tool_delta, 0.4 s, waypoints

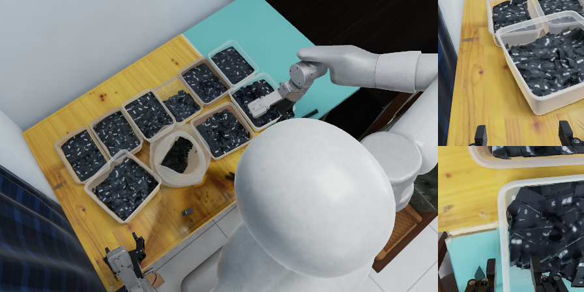R 184 1072 572, -19 98 2, -51 -11 85, 33. L -256 1031 157, -46 44 77, 86 0 51, 71. Camera 1137, 0 92 40, 100 0 0

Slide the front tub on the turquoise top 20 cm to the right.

R498494523501500500467 L500500500500500500500
